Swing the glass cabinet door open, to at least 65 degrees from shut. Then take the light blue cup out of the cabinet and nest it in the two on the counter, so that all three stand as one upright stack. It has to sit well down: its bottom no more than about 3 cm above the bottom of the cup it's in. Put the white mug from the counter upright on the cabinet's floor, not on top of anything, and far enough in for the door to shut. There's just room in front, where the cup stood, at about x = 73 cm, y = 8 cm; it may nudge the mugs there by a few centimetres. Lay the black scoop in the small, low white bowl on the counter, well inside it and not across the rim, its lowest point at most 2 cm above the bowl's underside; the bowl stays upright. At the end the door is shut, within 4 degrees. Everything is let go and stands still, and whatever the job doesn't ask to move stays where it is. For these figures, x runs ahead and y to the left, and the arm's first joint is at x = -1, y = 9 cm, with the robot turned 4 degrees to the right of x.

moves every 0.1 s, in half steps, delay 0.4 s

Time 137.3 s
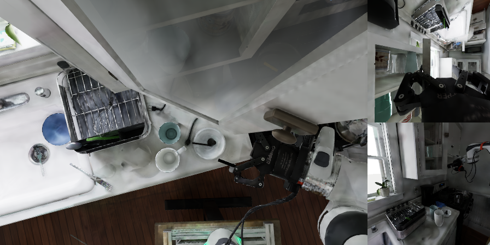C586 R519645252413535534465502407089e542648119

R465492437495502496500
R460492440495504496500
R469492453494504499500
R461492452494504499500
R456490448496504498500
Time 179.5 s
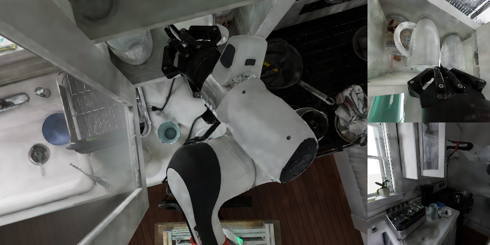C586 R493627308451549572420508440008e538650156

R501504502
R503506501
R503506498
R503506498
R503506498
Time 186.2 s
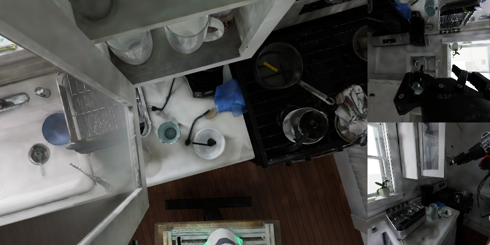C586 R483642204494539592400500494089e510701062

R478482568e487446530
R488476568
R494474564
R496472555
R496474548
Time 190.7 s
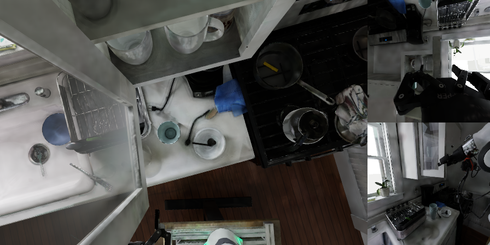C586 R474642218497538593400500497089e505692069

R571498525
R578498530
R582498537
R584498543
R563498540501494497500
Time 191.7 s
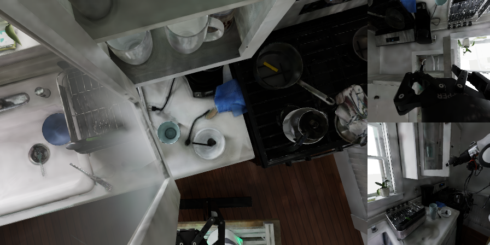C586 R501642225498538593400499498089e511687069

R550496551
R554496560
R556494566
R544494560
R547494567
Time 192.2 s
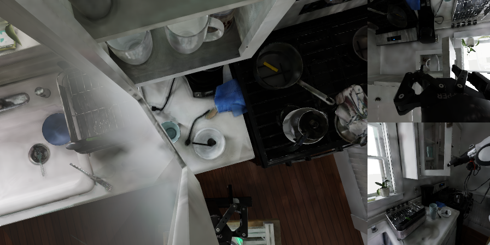C586 R513642232497538593400499497089e514681071

R548490576
R537486567
R539484577
R539482584
R531482576
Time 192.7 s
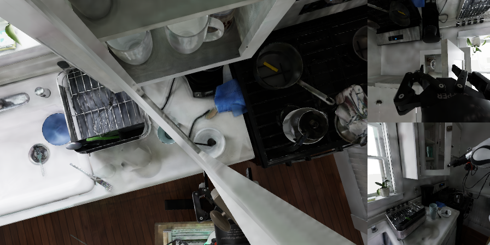C586 R523643240497538592400499497089e517674077

R532482584
R532482592
R524480580
R525480589
R523480597
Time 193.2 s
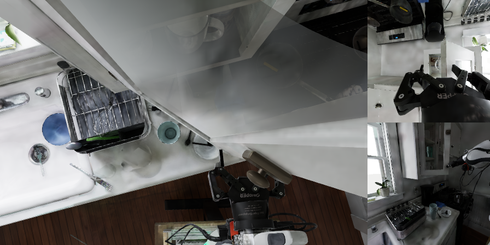C586 R531644251497538592400499497089e520665085

R517480584
R518480593e537452586
R518480600e537454593
R512480588
R511482596
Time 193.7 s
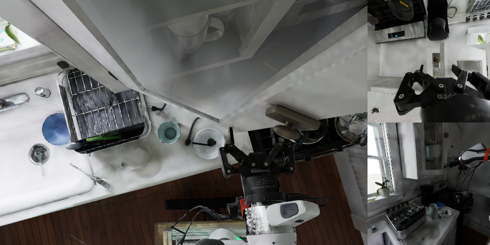C586 R537644263497539592400499497089e524658095

R509482604
R505480590
R502480597
R496480596
R494480588
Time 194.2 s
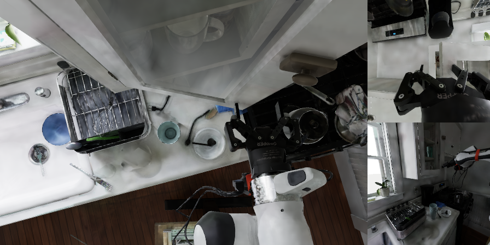C586 R540644276497539592400499497089e529652107

R495480583
R496480574
R498480566
R500480550
R498480544
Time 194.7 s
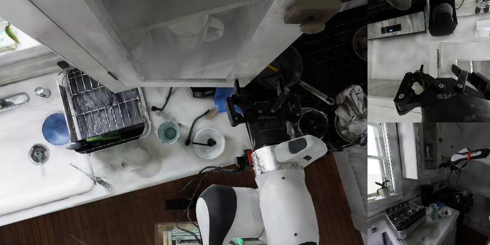C586 R540644289495539592400500495089e532648119

R499482539
R499482539
R499484539
R499484539
R499484539
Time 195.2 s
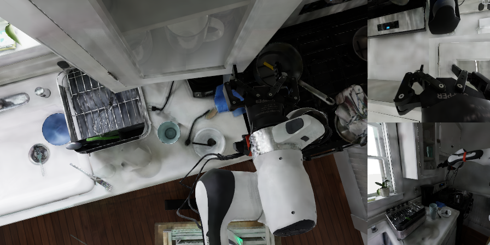C586 R539644297495539592400500494089e533647126

R499484534
R502484528
R503484522
R503484519
R502484518
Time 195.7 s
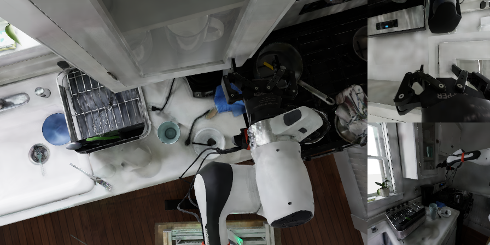C586 R538644300495539592400500495089e534647130

R502484518
R501486516
R501492512
R500496507
hold
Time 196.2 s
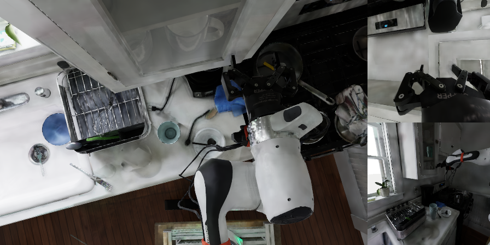C586 R538643302495539592400500495089e534647131

hold
hold
R499500496
R499500496
R499500496
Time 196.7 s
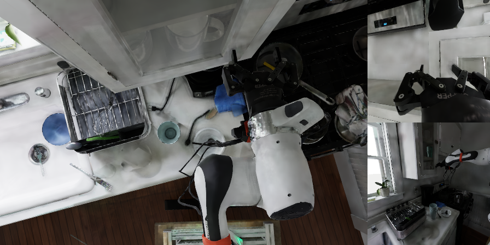C586 R539642304496538593400500495089e534647133

R499500496
R499500496
R499500496
R499500496
R507500467
R515502442
R519504423
R516510430
R510516431
R506520436
R505522442496496501500
R505520446496496501500
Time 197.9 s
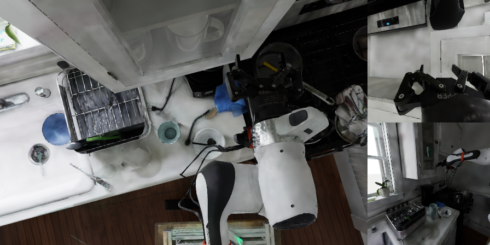C586 R541640299497536593400500497089e533647129

R504520455496496501500
R502520460496494501500
R502520463496494501500
R501518466497494502500
R501518466497494502500
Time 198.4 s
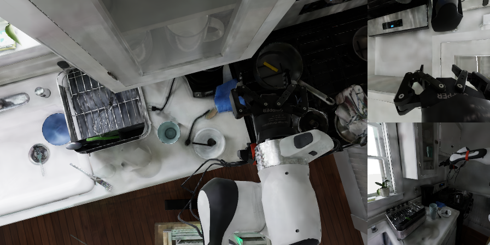C586 R543639291499536593400501498089e531648121

R499518469497494502500
R498518475497494502500
R497518481497494502500
R497516485497494502500
R497516488496494501500
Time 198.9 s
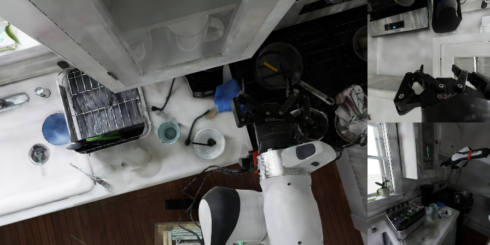C586 R544640287499536593400501499089e531648117

R498516489497494502500
R498512489497494502500
R499508491
R499504496
hold
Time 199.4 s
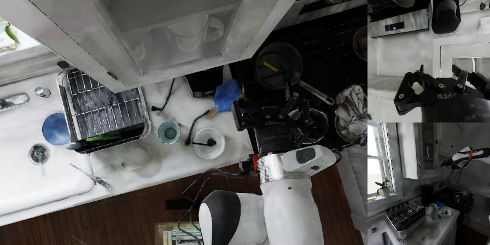C586 R544640285498536593400501498089e531649116

hold
hold
hold
hold
hold
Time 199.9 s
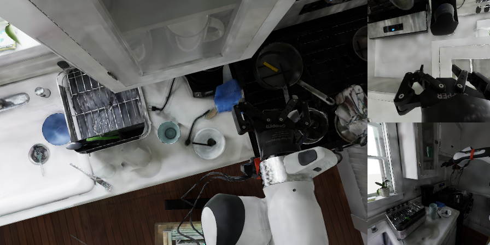C586 R543642284496538593400500496089e531649114

hold
hold
hold
hold
hold
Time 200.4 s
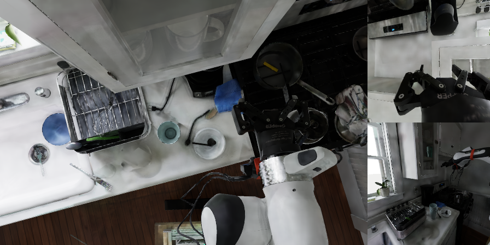C586 R543642284496538593400500496089e531649114

hold
hold
hold
hold
hold
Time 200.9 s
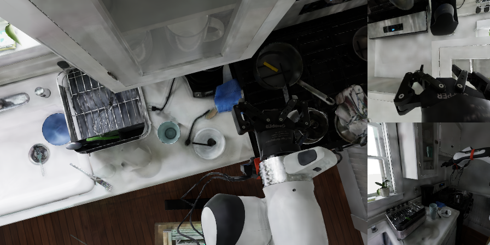C586 R543642284496538593400500496089e531649114

done
